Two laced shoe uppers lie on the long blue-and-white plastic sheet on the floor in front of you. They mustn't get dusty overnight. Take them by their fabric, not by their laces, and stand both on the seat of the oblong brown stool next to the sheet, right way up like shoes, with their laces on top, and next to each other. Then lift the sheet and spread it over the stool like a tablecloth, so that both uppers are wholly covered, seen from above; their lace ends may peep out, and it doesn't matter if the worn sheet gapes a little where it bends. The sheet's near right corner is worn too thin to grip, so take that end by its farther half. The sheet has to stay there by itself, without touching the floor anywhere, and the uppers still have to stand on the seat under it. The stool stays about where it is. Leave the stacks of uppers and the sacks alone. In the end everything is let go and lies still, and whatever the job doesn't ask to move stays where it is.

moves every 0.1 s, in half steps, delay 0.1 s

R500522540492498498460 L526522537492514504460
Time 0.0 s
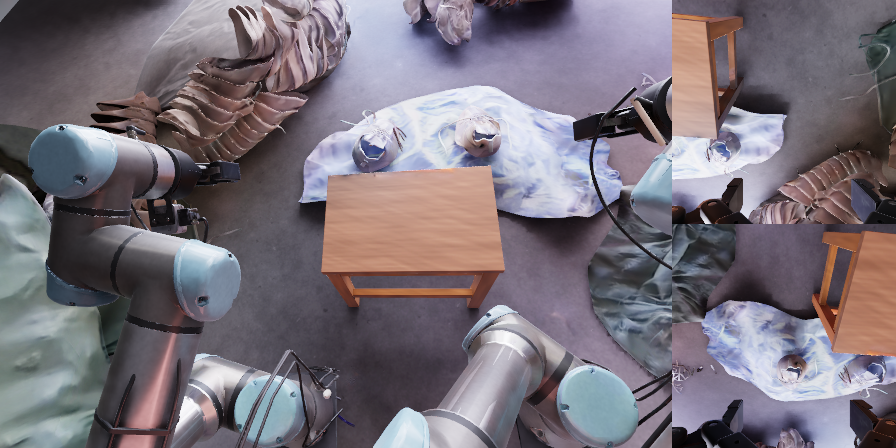C562 R580636348496588548400498496087 L416637346498588547400500496088

R501546582486494499460 L553544575485526509460
R501566620478492497460 L579564610479540513460
R501580646474490496490 L596576633475548516490
R499588660472490496472 L605584644473552516460
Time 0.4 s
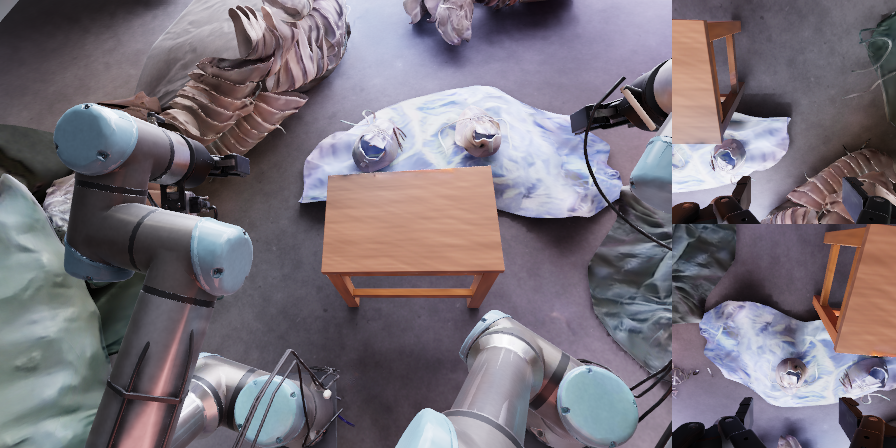C562 R581642358496591542400498494058 L422643355500591541400496507062

R498592666472490496487 L609588650471554516470
R498594670472490496500 L611590652471554518484
R498594670470490496500 L611590652469554518485
R498594672470490494500 L611590654469554518493
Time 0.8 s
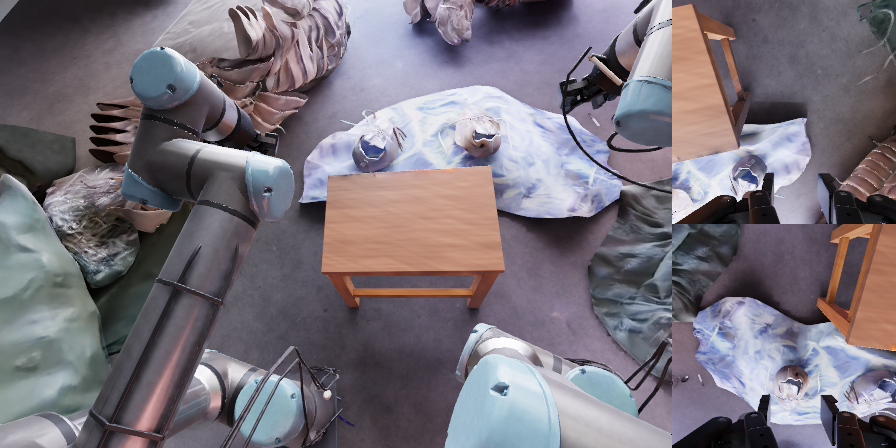C562 R581651375495595531401499490045 L434652370501595531404492527037

R498594672470490494500 L611592654469554518500
R498594672470490494500 L611592652469556518500
R498596670470488496500 L611594652469556518500
R498598668470488496500 L609596652469556518500
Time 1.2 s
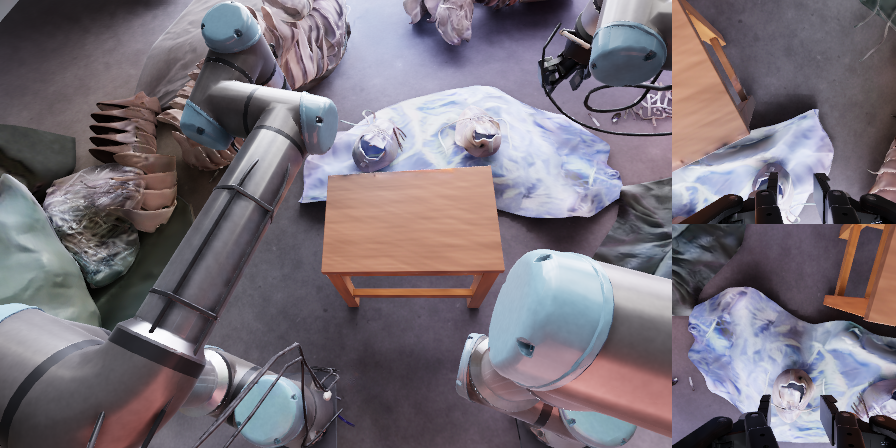C562 R581662396497598519401499486045 L447662389499598519414490549032

R498598668470488496500 L609598650469556518500
R498604664468488496500 L607606646467558518500
R498608662468488496500 L607614642465562520500
R497616654466488496500 L600624632467560520500
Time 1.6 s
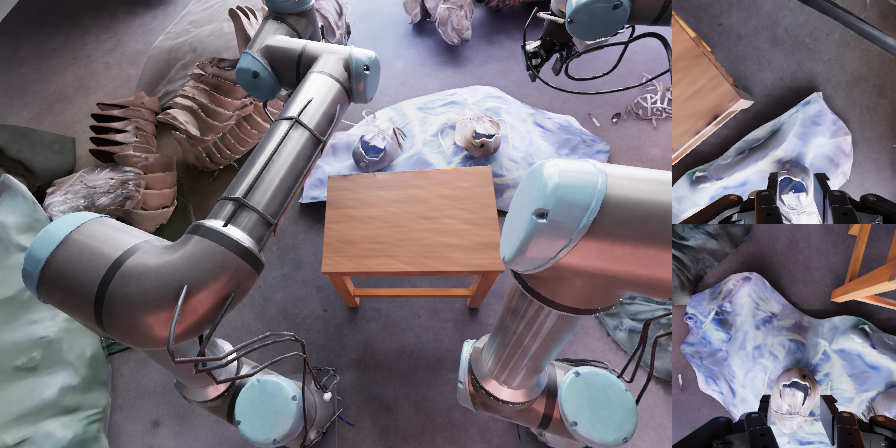C562 R580675419498600504402499480045 L461675409494600505431492572032

R495624649464488494500 L598632624467560520500
R494632635472490496500 L589642609475544514500
R493638623480494497500 L582648597483530509500
R490646605488496499500 L573658580490516505500
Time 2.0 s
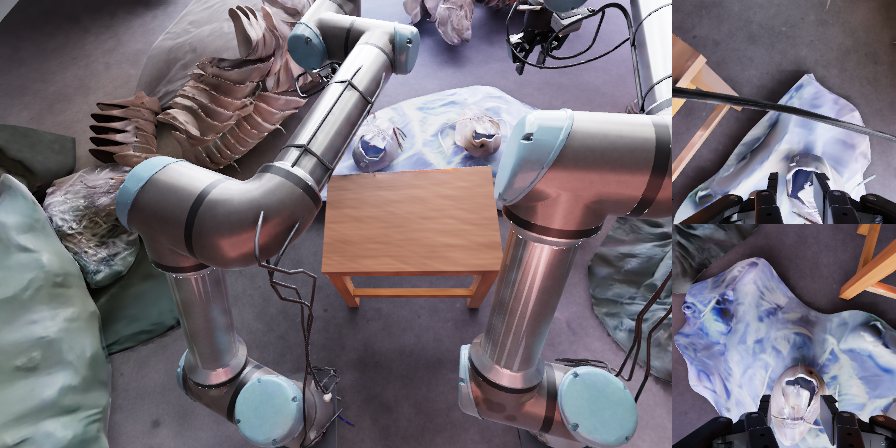C562 R580688434499600492403498477045 L472689422487599495447497585032

R489652591494498498500 L564664566496508502500
R488658573 L555672551
R487664559 L548678537
R487668545 L542682528
